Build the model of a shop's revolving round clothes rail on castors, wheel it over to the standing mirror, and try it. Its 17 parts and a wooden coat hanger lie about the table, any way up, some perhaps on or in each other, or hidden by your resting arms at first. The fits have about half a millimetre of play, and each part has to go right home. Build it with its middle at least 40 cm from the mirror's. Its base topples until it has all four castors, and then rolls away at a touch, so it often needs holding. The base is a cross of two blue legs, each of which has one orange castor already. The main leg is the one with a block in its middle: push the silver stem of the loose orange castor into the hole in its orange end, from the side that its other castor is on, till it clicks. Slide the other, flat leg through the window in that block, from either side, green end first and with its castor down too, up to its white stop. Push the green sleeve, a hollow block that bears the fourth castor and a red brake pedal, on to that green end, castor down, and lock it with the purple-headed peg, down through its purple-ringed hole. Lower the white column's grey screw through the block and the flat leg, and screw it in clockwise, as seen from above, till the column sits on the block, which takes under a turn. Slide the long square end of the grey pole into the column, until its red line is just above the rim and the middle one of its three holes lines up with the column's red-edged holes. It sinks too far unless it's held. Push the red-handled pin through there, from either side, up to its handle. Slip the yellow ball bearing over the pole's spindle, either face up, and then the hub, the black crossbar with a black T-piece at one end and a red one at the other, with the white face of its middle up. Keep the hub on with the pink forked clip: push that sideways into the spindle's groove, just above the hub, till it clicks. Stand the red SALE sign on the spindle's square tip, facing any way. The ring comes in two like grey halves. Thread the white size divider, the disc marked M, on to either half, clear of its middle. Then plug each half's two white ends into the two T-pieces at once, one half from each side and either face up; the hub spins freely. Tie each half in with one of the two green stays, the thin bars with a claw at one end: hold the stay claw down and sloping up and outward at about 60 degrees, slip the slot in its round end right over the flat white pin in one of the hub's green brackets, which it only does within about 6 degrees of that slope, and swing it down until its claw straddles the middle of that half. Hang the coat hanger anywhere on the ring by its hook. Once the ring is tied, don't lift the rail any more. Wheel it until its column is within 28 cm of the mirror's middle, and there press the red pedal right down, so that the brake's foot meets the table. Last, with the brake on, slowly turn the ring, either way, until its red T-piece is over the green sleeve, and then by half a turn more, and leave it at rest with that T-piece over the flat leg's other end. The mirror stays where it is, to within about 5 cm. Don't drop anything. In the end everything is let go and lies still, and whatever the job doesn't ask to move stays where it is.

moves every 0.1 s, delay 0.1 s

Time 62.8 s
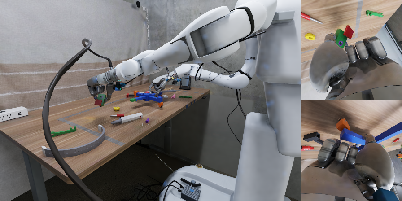C516 R507571527471591469572499431025e641542507 L442557447481598510402480509032e537494353

L521488546475519507490
L522497545474519506490
L522503547474520506490
L520510543474519506490
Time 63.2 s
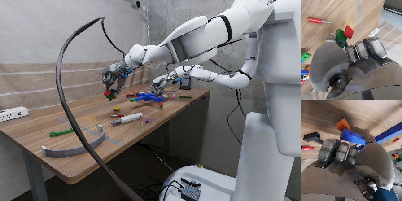C516 R507571527471591469572499431025e641542507 L451555464470593479412481543032e529497364

L519514540475517506490
L517519536478515506490
L515522532481514505490
L513524524486510503490
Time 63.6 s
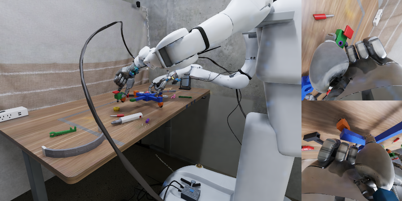C516 R507571527471591469572499431025e641542507 L459562479454578458426493567032e522501380

L510522519490507502490
L509519514493504502490
L509516511496502501490
L505509506
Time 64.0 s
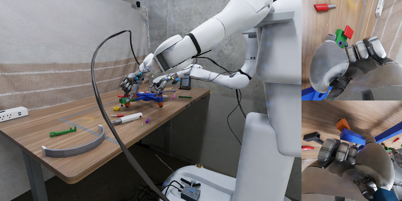C516 R507571527471591469572499431025e641542507 L464570486448571452433500574032e521504390

L500503502
L498499500
hold
hold
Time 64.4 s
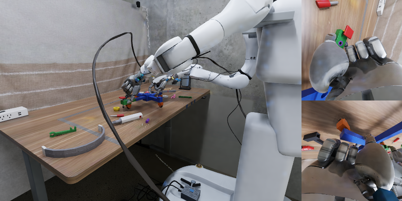C516 R507571527471591469572499431025e641542507 L465572487448570452433501574032e521505392

hold
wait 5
L502501502500499501490
L503502504501499502490
L505505504
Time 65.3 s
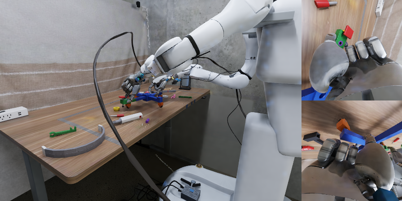C516 R507571527471591469572499431025e641542507 L464571488447570452432500574032e521506392

L504505501
L502503500
L501502499
L500502499
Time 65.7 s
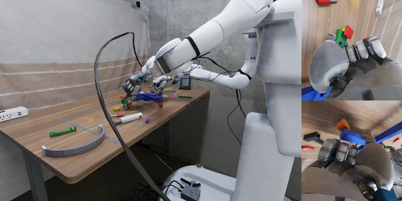C516 R507571527471591469572499431025e641542507 L465572489447570452432499574032e522507393

L500502499
L501502499
L501502499
L501502499
L501502499
L501502499
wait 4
L502501502
L504501504
L504501504
L504501504
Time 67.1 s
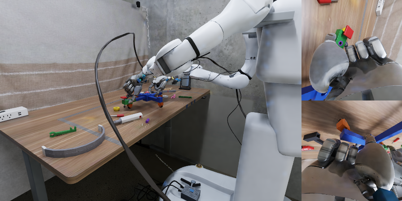C516 R507571527471591469572499431025e641542507 L466572489447570452432499574032e522507394

L505500504
L505500505
L505500505
L505500505
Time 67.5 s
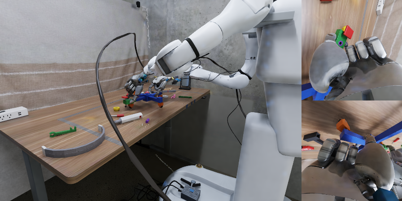C516 R507571527471591469572499431025e641542507 L468572491447570452432499574032e522508395

L505500505
L507500507
L500500500500500500490
L500500500
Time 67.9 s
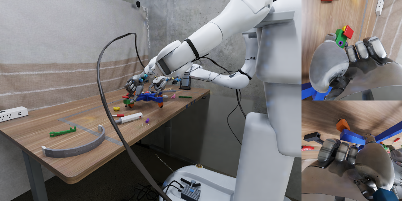C516 R507571527471591469572499431024e641542507 L468572491447569451431499573032e523508396

hold
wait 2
L501500502499500499490
L502501503499500498490
L504501505
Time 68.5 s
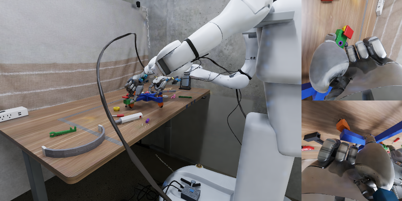C516 R507571527471591469572499431024e641542507 L468573491448569451431500573032e522508396

L506500506499500498490
L506500506
L500500500500500500490
R499499498
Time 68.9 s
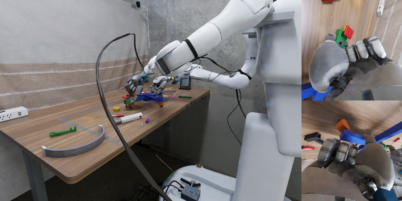C516 R507571527471591469572499431024e641542507 L468573491449569449430502572032e522508398

R499499498
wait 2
L502500502
L504500502502501500490
L506500504
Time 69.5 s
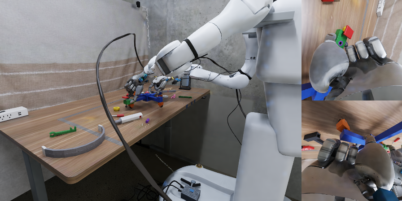C516 R506571527471591469572500431024e641542507 L468573491449569449430501572032e522508397

L507499506
L509498509
L511499511
L510499511
